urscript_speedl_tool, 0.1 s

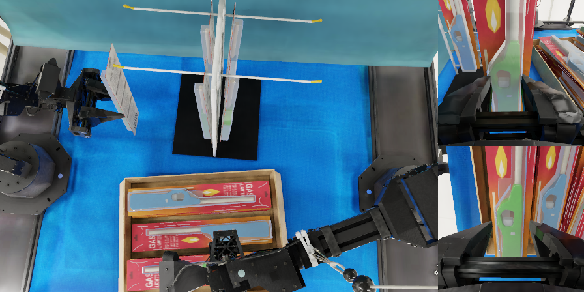R 21 767 -53, -1 100 -1, -6 1 100, 50. L -215 749 300, 99 8 -10, -10 -1 -100, 36. Camera 916, 1 96 27, 100 -1 0

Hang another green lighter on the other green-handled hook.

speedl(in_tool([0.003, 0.004, 0.033, 0.02, 0.01, 0.07]), a=5) # right
rq_move(75) # right
speedl(in_tool([-0.010, -0.008, 0.016, -0.02, -0.12, -0.01]), a=5) # left
rq_move(255) # left
